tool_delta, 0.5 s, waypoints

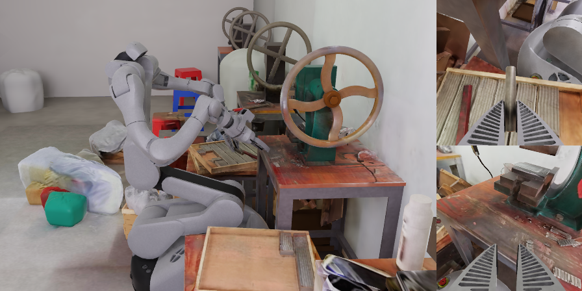R 207 665 1782, 68 63 39, 57 -12 -81, 36. L 92 811 2164, 32 88 -34, -85 11 -52, 20. Camera 915, 0 34 94, 100 0 0

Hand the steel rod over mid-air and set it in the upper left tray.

R520503515489507516495 L446479494496496484480
